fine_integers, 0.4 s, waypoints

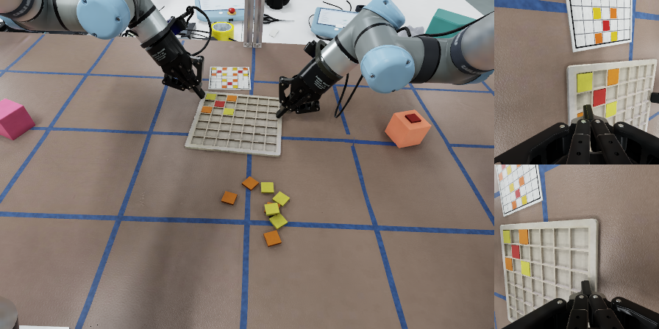R 624 -79 20, 4 54 -84, -6 -84 -54, 0. L 668 129 38, -4 -54 -84, -7 -84 55, 0. Camera 14 7 500, 67 -1 -75, 3 -100 3
62449,-7862,2002,-25641,942,-348,0,66843,12867,3840,25628,-1052,-295,0

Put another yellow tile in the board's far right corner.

59409,-7324,4511,-26032,3576,-251,3300,66844,12981,2438,25636,-1048,-288,11
